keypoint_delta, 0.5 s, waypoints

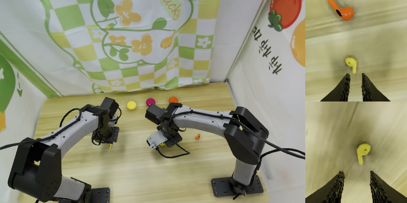R 65 818 298, 2 100 -1, -52 2 86, 36. L -199 806 293, 0 100 -1, 99 0 -10, 19. Camera 855, -1 85 53, 100 1 0

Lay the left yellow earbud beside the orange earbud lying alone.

R492514500503500512497500488 L499500501497500502506500501
